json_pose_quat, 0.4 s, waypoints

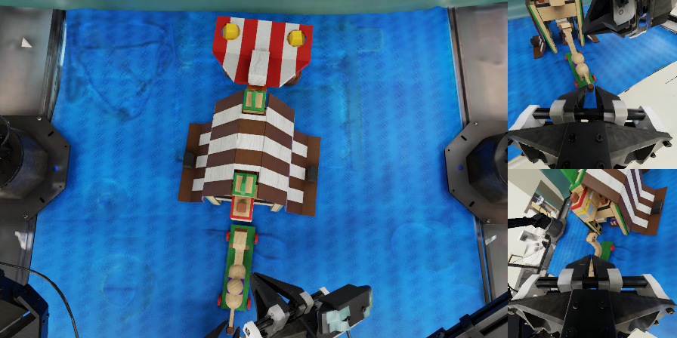R -198 -1 115, 66 57 -50, 24 -78 -57, 0. L -289 48 40, 75 -44 -50, -51 -86 0, 14. Camera -138 9 678, 20 0 -98, 1 -100 0
{"right": {"position": [-0.198, -0.001, 0.115], "rotation": [0.328, -0.866, 0.004, -0.377], "gripper": 0.000}, "left": {"position": [-0.289, 0.048, 0.040], "rotation": [0.131, 0.834, -0.228, 0.485], "gripper": 0.014}}

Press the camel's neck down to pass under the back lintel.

{"right": {"position": [-0.198, 0.011, 0.115], "rotation": [0.358, -0.854, 0.021, -0.377]}, "left": {"position": [-0.290, 0.048, 0.041], "rotation": [0.130, 0.834, -0.229, 0.486], "gripper": 0.000}}
